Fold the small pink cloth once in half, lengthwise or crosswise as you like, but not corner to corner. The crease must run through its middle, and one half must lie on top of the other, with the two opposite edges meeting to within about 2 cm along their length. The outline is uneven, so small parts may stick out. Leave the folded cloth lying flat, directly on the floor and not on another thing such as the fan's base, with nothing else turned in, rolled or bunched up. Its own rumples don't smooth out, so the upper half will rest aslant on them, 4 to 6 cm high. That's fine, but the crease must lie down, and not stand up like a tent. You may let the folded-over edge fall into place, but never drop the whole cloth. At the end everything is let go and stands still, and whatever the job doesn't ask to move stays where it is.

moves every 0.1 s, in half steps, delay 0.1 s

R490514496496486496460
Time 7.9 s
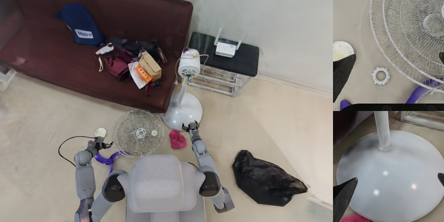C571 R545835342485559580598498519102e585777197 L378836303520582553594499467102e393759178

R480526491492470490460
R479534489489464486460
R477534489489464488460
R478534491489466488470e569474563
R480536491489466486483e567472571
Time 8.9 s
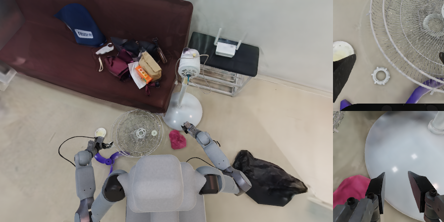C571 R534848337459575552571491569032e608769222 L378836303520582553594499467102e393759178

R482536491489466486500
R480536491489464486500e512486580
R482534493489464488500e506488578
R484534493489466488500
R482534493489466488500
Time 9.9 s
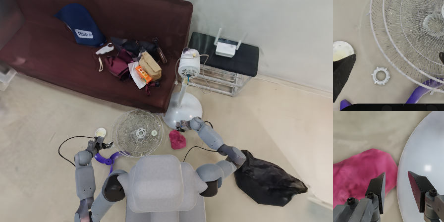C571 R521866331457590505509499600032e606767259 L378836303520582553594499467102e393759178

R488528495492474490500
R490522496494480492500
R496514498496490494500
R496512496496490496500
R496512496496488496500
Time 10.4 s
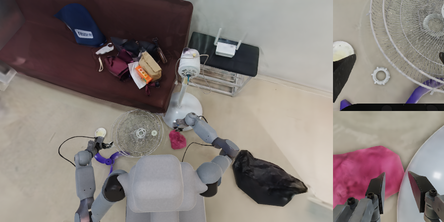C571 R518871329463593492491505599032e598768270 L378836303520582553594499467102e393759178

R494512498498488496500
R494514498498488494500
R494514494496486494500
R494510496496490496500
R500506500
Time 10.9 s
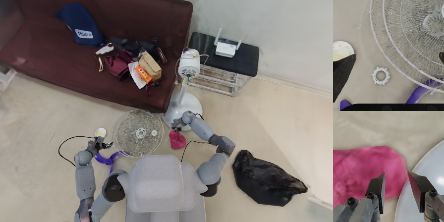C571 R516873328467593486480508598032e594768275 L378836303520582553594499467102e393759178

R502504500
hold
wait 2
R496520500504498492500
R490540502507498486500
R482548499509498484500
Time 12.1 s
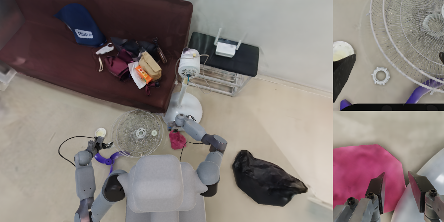C571 R513887329481598491479505598032e584773278 L378836303520582553594499467102e393759178

R500514500
R504512500
R508508502500500500477
R508506502500502500477
R506504502500502498485
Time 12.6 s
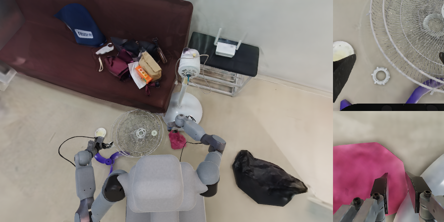C571 R512889329480598490478505597024e582774278 L378836303520582553594499467102e393759178

R504504500
hold
hold
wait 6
R502492498
R502484496
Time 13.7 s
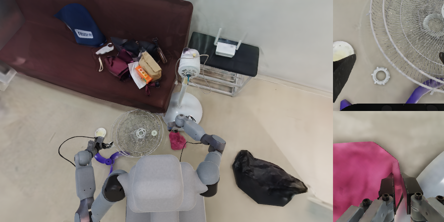C571 R513889329481598490479506598010e582774278 L378836303520582553594499467102e393759178

R500464492506500502500
R495446488512498505500
R491438482514498507500
R489436484516498505500
R488460491510498506500e525500473
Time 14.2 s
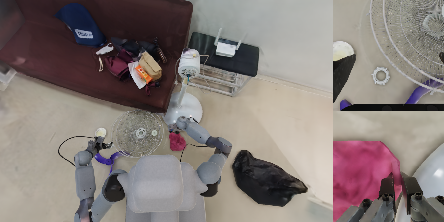C571 R515881327481598496480499598010e591771274 L378836303520582553594499467102e393759178

R486482497e505506484
R492494498
R494494500
R494494500
R494496500
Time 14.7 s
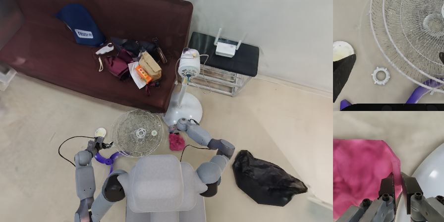C571 R514877326479598501479495598010e594771270 L378836303520582553594499467102e393759178

R496496500
R498498500
hold
hold
R507468482514500501500
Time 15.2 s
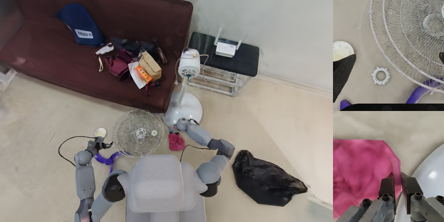C571 R513876326478598501479494598010e596771269 L378836303520582553594499467102e393759178

R516434463530500503500
R515438441532500502500
R509454432528500503500
R507470442520498501500e536492422
R515484441518498501500e528494419
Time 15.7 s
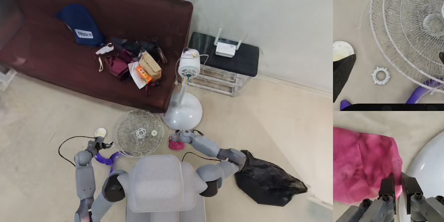C571 R519865316479595524480472594010e609766254 L378836303520582553594499467102e393759178

R523492439520502501500
R527500433518502499500
R521512435518502501500
R525526435518502499500e508492410
R527532437514502497500e500498410
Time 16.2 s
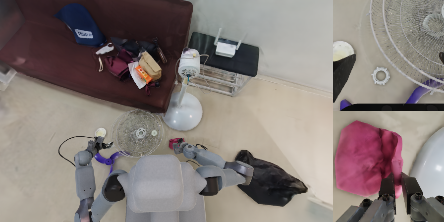C571 R524865303479588542481454587010e615762236 L378836303520582553594499467102e393759178

R522534449506502500500
R520534463
R515522479
R513522483e490504462
R511522485e486506455
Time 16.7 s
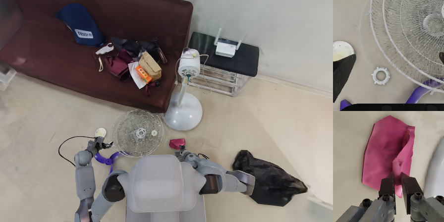C571 R528871293479586546481450585010e615762223 L378836303520582553594499467102e393759178

R513526477
R511520485
R508516492
R508516492e487506469
R508514492e484506463
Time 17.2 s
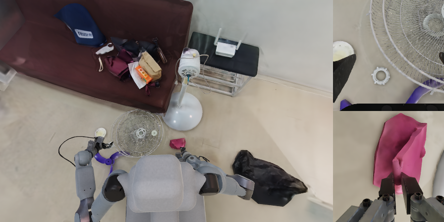C571 R530875290479586546481450585010e613763217 L378836303520582553594499467102e393759178

R509516488
R509518488
R508514490
R508510492e491502480
R506508494e491502480
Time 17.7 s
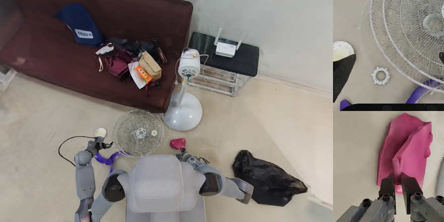C571 R530877289479586547481449584010e611764212 L378836303520582553594499467102e393759178

R506506494
R506506494
R504506494
R504506496
R502504496
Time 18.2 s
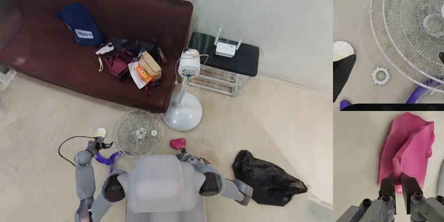C571 R531878288479586547482450584010e610764210 L378836303520582553594499467102e393759178

hold
hold
hold
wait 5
R500498500500500500516
R500498500500500500516
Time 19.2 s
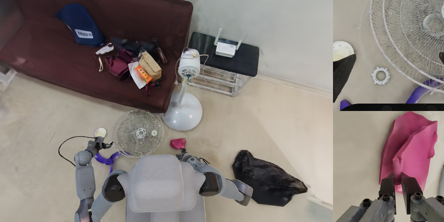C571 R531878288480586546481450585011e610764210 L378836303520582553594499467102e393759178

R502488498502500502522
R504478494502500502514e499488470
R511460485490498504529e517470479
R517446479476496509523
R524432505476492511540
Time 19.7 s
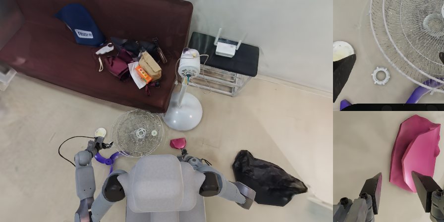C571 R533875282477589539481457588047e612760208 L378836303520582553594499467102e393759178

R523426523477492513540
R528420551477494513539
R533418573477494513521
R521448561490496506509
R512480535
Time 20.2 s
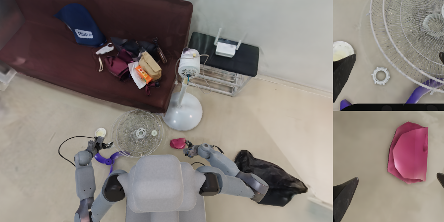C571 R539858288465593515480477595100e623749218 L378836303520582553594499467102e393759178

hold
hold
hold
R498498502
hold
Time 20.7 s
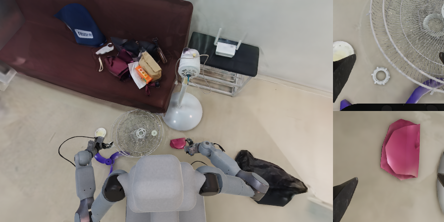C571 R540857290465593515480477595101e623748220 L378836303520582553594499467102e393759178

hold
hold
hold
hold
hold
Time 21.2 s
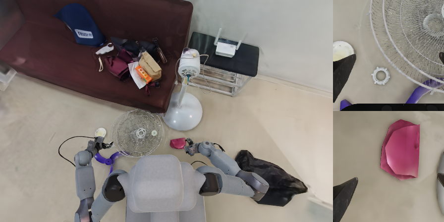C571 R540857290465592515480477595101e623748220 L378836303520582553594499467102e393759178

hold
hold
hold
hold
hold
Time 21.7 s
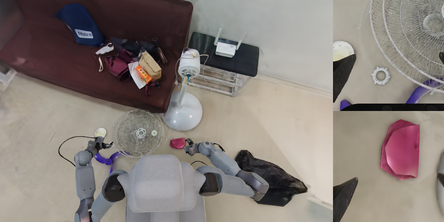C571 R540857290465592515480477595101e623748220 L378836303520582553594499467102e393759178

done
